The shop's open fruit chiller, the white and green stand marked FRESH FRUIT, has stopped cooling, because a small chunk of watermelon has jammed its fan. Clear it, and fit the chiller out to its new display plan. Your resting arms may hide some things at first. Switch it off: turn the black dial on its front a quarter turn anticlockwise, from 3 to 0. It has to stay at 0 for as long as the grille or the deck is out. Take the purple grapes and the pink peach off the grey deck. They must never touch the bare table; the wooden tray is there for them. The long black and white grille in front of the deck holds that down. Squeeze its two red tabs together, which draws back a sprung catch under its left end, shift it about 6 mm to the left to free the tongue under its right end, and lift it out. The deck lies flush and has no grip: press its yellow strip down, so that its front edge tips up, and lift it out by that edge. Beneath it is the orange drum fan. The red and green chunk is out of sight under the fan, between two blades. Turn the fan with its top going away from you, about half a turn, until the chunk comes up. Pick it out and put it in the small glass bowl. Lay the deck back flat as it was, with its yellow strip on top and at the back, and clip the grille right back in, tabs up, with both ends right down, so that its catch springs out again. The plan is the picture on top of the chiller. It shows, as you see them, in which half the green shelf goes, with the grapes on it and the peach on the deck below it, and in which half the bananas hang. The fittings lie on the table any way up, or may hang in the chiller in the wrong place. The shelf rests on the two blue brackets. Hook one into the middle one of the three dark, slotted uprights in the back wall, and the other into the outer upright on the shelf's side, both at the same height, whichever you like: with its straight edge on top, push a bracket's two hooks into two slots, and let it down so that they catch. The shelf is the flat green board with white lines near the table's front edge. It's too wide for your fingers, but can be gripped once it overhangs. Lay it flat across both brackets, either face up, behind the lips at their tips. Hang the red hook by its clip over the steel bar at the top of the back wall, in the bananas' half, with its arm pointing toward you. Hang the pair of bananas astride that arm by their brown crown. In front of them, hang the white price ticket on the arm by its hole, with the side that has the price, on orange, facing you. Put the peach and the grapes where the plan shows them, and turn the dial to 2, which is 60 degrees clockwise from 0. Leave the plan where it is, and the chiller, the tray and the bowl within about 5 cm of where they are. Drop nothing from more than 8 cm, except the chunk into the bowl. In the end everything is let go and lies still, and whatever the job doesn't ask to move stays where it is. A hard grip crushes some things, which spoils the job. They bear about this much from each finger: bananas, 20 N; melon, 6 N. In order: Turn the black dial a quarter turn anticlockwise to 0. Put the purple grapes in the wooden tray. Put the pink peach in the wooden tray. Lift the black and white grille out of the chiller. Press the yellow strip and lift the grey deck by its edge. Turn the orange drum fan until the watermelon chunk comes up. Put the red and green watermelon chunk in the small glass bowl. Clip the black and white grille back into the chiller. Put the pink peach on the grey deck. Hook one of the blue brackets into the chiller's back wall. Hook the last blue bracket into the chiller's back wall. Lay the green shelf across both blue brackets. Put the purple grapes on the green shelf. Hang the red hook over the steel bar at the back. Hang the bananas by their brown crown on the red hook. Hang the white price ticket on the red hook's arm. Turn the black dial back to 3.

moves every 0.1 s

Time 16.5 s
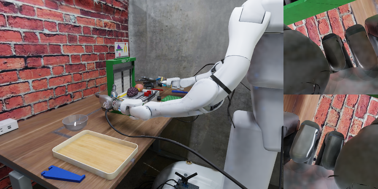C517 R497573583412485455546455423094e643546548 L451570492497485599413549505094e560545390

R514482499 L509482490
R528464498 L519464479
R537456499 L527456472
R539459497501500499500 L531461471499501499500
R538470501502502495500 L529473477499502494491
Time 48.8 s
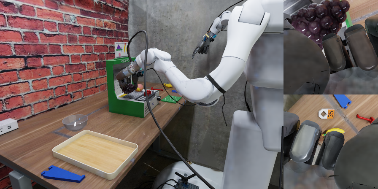C517 R615526613451582471484459410094e715469550 L481569498507596527401503515067e558546397

L493507475
L494507476499498500490
L493507472
L489509463499498499490
L493507475
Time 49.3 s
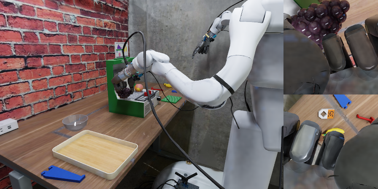C517 R615526613451582471484459410094e715469550 L476572484506596526401503512067e560545388

L492507476499498500490
L491508472499499500490
L487509463498498500490e504492476
L492507475e502493484
L492508475498498500490
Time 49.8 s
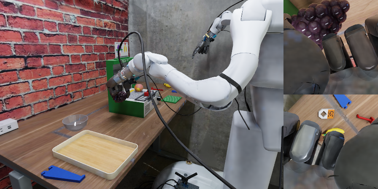C517 R615526613451582471484459410094e715469550 L471574472505597525401503510067e562542380

L491509472499498499490
L486511463499497499490
L491508475
L492508475499498500490
L490509472499498500490
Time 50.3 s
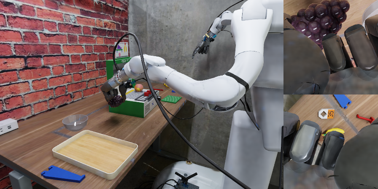C517 R615526613451582471484459410094e715469550 L467576461505597524400503507067e564540375

L486511463499497500490
L492508476
L492508475499498500490
L490509472
L486510463499497500490
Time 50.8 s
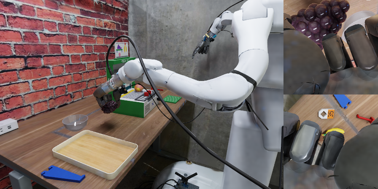C517 R615526613451582471484459410094e715469550 L460579446503597524400502504067e566538369

L491508475
L492508477e502493490
L490508473500499500490e502491488
L486510461499497500490
L492508475
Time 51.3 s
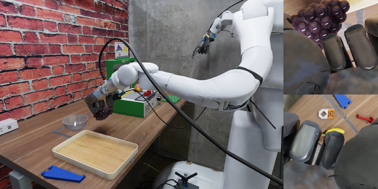C517 R615526613451582471484459410094e715469550 L455582434501597524400501501067e566535365

L493508476500498500490
L490508472501498500490
L487510462500497500490
L492507475
L494507476
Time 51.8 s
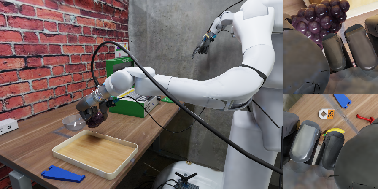C517 R615526613451582471484459410094e715469550 L449584421499597524400500497067e567533363

L492508472501499500490
L488509462501497500490
L493507475
L494510476501498499490
L493513475502499499490
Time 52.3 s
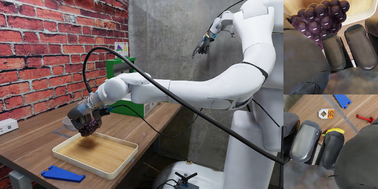C517 R615526613451582471484459410094e715469550 L445587410499597526400500496067e566530361

L491513471502498499490
L494507481
L497510491
L499514497
L501517499
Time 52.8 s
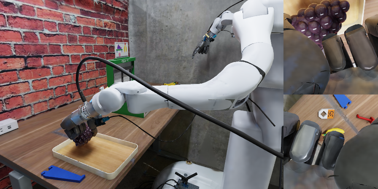C517 R615526613451582471484459410094e715469550 L442593401499596527400500494067e564529361

L501515500
L501511501
L501509501
L501509501
L501510501
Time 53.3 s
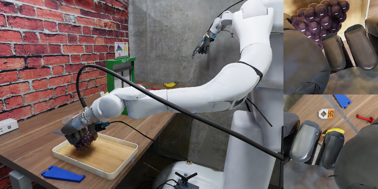C517 R615526613451582471484459410094e715469550 L442597401499596527400500494067e563530362

L501510501
L502507501
L502504501500500500514
L501503501500500500514
L502503501500500500514
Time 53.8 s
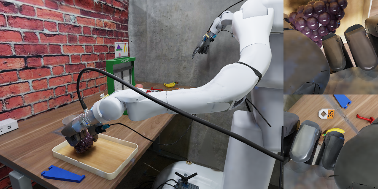C517 R615526613451582471484459410094e715469550 L442599401499596527400500494073e563531363

L502503501
L502503501
L501502500
hold
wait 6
L501486499
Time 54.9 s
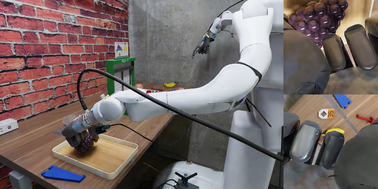C517 R615526613451582471484459410094e715469550 L443599402499596527400501494075e564531363

L501472498
L501462501
L503461506
L510473518501501501508
L515484528501501502508
